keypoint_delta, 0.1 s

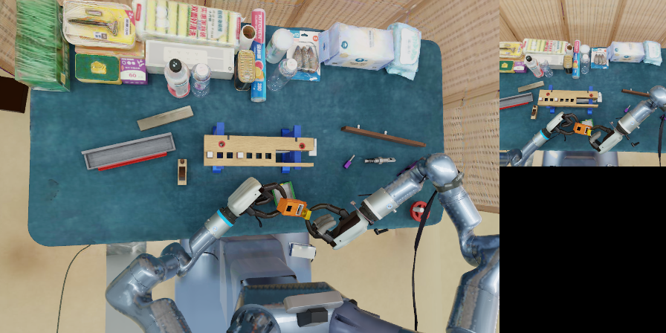R 305 728 -95, -58 72 37, -26 27 -93, 24, tips -17 98 114, -35 117 140, -40 78 98, -55 78 85, -68 79 71. L 240 762 -71, 95 -13 -29, 25 -26 93, 35, tips -6 96 120, 12 123 147, 17 79 86, 33 80 75, 51 81 70. Camera 948, 20 98 4, 98 -20 0

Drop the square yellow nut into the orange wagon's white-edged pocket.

R511513496473483480485471524t500500500 L499501501490508464507490531t500500501i500500500l500500500
